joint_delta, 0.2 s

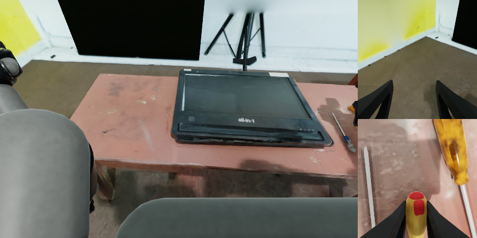R joints -17 74 -5 -90 69 71 8, 450 -558 33, 20 -27 -94, -17 -96 24, 22. L joints -8 15 46 -125 5 60 -1, 512 580 245, 71 67 -21, 67 -74 -10, 50. Torso joints 258. Base. Camera 63 61 482, 67 -1 -74, 0 -100 1

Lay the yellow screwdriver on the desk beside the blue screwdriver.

R502496499503495494500478 L500500500500500500500499 B500500500
